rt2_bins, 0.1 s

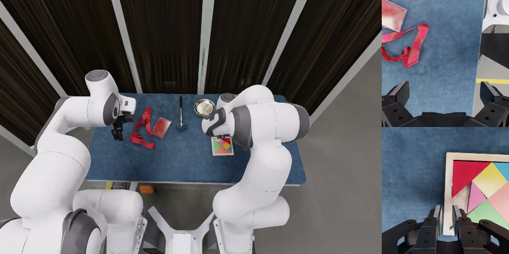R 461 -206 39, -1 0 -100, -100 -9 1, 15. L 330 253 298, -1 0 -100, -100 -3 1, 85. Camera -169 -37 1127, 53 -1 -85, 1 -100 1

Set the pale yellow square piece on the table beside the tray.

0 125 125 129 132 129 141 254 128 128 128 128 128 128 0
